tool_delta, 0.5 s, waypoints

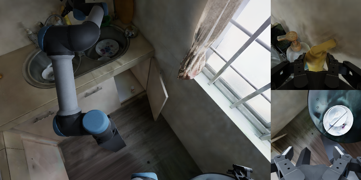R 338 600 -86, 0 100 1, -18 1 -98, 85. L -546 711 1022, -72 66 22, 29 0 96, 43. Camera 1678, 0 89 45, 100 0 0

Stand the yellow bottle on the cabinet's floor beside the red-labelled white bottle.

R500500500500500500501 L418442351460500534460
